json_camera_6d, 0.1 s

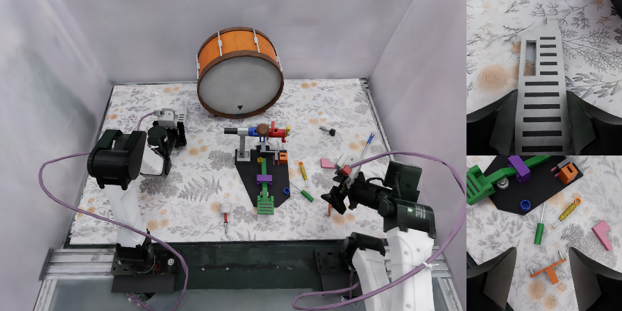R 278 90 746, -60 -24 76, 63 -73 27, 60. L -225 -99 1029, 8 -69 72, 100 5 -6, 54. Camera 853, -2 -51 -86
{"right": {"position": [0.278, 0.090, 0.746], "rotation": [-0.491, -0.640, -0.591, 0.628, -0.730, 0.269], "gripper": 0.060}, "left": {"position": [-0.225, -0.099, 1.029], "rotation": [-0.007, -0.727, -0.687, 0.997, 0.049, -0.063], "gripper": 0.054}}

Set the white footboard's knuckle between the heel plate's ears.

{"right": {"position": [0.278, 0.090, 0.746], "rotation": [-0.491, -0.640, -0.591, 0.628, -0.730, 0.269], "gripper": 0.060}, "left": {"position": [-0.228, -0.115, 0.970], "rotation": [-0.012, -0.726, -0.688, 0.996, 0.053, -0.074], "gripper": 0.014}}
